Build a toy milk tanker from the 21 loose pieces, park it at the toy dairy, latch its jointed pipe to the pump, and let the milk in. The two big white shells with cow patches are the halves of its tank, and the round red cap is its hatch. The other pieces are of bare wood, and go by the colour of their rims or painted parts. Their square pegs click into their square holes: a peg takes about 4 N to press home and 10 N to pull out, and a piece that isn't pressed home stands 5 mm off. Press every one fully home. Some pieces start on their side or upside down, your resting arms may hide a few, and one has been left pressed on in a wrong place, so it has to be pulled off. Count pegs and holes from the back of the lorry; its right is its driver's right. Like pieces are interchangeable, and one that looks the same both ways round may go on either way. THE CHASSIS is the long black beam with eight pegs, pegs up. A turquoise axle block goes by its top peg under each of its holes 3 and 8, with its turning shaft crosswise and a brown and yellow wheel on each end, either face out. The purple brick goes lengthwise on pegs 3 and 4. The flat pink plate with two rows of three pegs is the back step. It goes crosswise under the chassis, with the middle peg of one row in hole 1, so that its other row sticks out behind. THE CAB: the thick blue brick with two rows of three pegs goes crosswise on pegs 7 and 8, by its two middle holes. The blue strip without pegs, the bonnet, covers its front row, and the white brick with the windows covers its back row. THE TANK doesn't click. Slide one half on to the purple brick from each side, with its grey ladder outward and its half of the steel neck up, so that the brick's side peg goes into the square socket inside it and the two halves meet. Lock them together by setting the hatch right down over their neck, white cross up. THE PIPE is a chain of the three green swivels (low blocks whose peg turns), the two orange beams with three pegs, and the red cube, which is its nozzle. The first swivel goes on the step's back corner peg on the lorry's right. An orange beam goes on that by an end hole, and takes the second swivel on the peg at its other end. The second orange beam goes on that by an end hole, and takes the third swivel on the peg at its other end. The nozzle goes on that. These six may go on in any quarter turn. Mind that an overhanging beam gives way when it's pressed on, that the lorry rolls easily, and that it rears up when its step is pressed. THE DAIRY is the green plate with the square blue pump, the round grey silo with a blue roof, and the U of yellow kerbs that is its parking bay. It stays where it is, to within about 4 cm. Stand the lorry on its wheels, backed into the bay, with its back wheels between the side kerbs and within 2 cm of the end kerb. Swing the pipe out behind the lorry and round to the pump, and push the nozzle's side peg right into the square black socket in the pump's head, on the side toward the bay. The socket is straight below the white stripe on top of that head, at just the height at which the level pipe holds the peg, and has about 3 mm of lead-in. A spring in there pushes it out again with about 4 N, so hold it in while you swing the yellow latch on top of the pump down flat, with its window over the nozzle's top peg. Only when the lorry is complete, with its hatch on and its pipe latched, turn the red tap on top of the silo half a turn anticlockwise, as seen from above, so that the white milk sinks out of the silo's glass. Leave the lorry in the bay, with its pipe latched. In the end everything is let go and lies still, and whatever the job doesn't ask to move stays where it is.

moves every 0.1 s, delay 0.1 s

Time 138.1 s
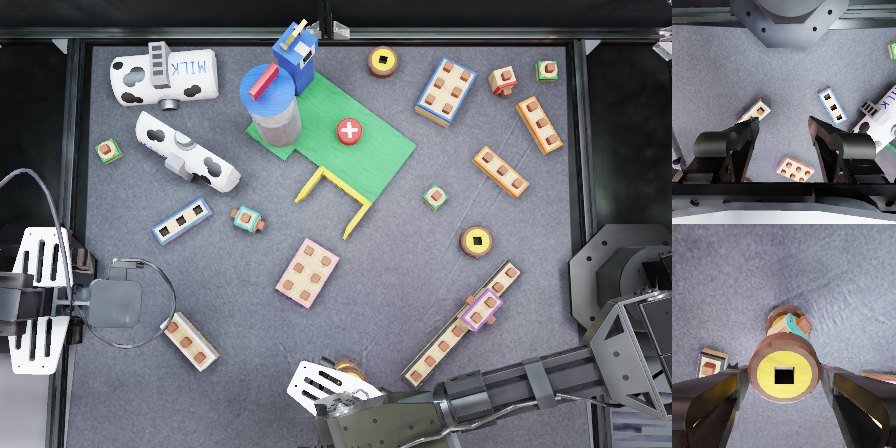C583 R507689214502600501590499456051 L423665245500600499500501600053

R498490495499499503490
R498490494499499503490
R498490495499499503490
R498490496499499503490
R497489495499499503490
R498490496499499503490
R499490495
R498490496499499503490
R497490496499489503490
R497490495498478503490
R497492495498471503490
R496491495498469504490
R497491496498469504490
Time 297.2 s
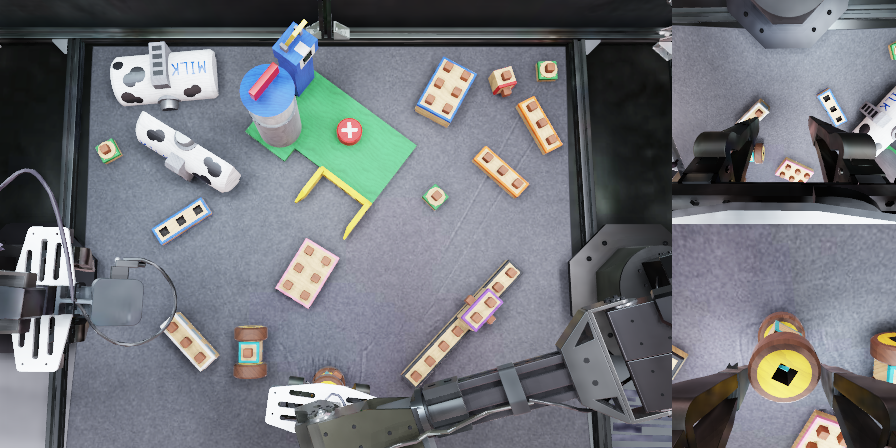C583 R499692211496600499599504489051 L423666246500600500500500600054

R502503501
R501502501
hold
R501502502
R502502501
hold
R501502501
R501503501
R501502501
R501501501
hold
R501501501
R501502501
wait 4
R501502500
hold
hold
R501501501500495500490
R501501501500490500490
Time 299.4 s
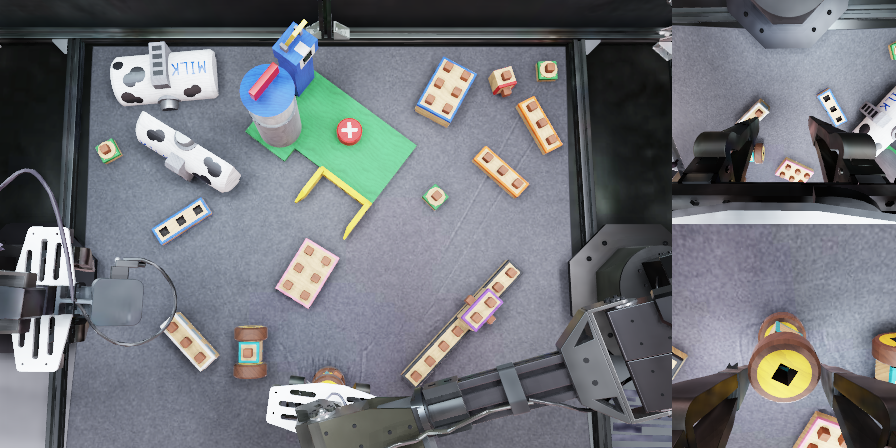C583 R499692211497600499600503491051 L423666246500600500500500600054

R501500500500488500490
R500500500500488500490
R500499500500493500490
hold
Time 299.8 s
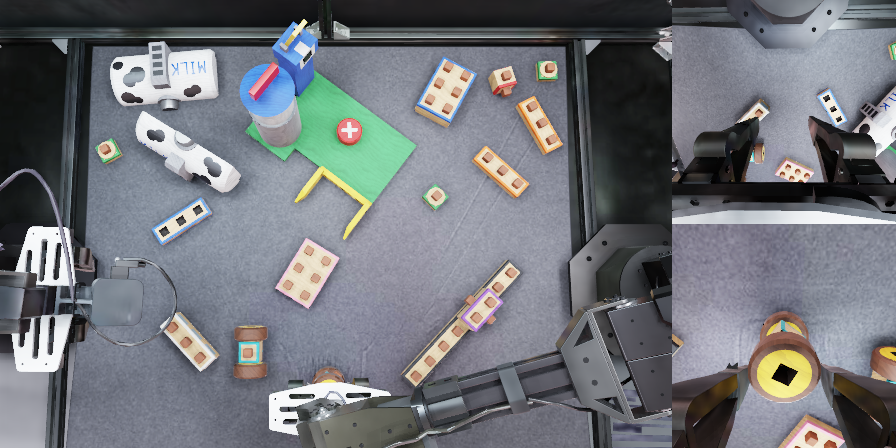C583 R499693211497600499600503504051 L423666246500600500500500600054

hold
hold
hold
hold
R499498500
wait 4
R500499500
R499499501
R498499499
R498501500
R498501500
R498502499
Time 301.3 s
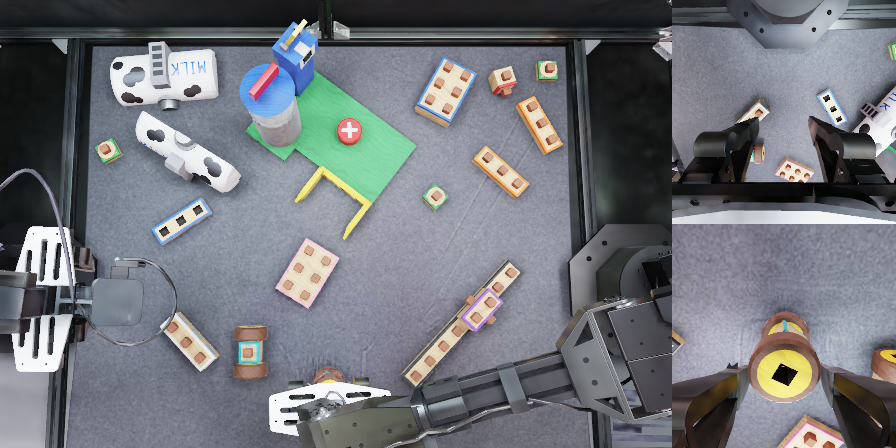C583 R499693211497600498600503505051 L423666246500600500500500600054

R497502499
R497501501
R498502499
R498502500
R498502499
R498503500
R497501501
R498502499
R498501499
R498502499
R498502500
R498501500
R498502500
R498501500
R498502499
R498502501
R499502500
hold
hold
R500502500
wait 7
R500504500
R501508500
R502510501
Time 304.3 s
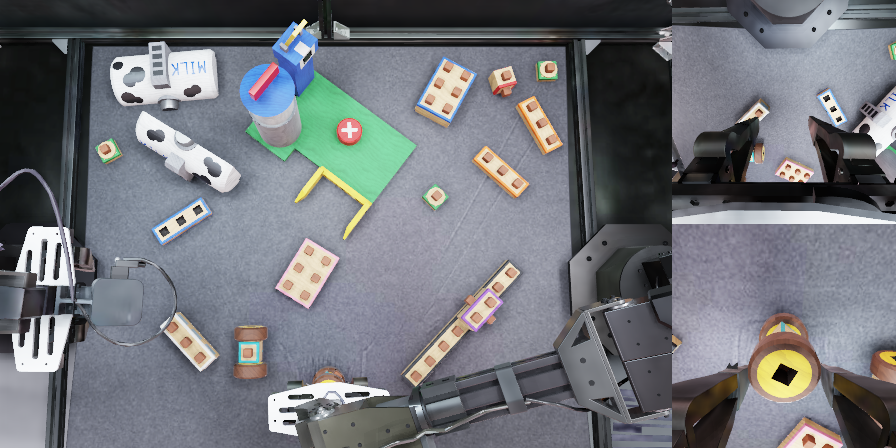C583 R499694211497600498600503505051 L423666246500600500500500600054

R503513502
R505515502
R505516502
R505513502
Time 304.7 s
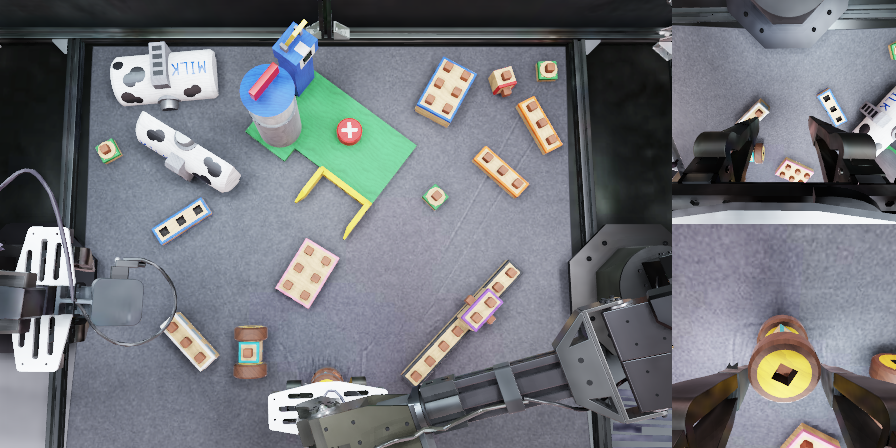C583 R499695211495600498600505505051 L423666246500600500500500600054

R505513502
R505512502
R506513502
R505512502
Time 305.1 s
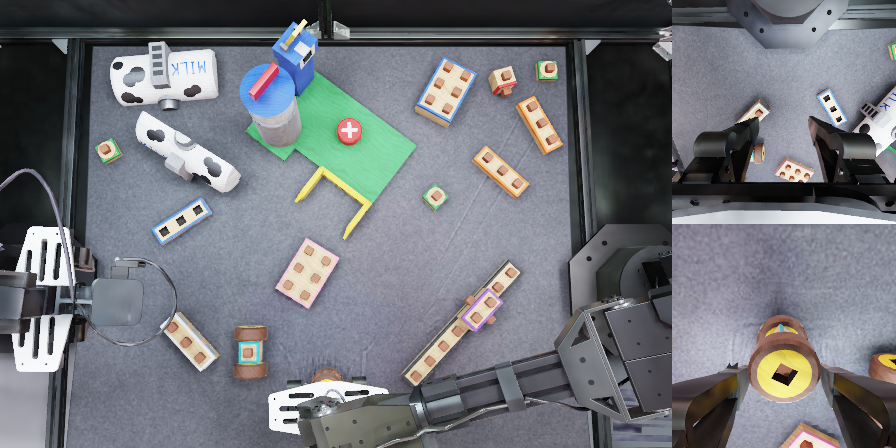C583 R499695211495600498600505505051 L423666246500600500500500600054

R505512501
R505512501
R503505502
R502499501
R502500501
R501501501
R501501502
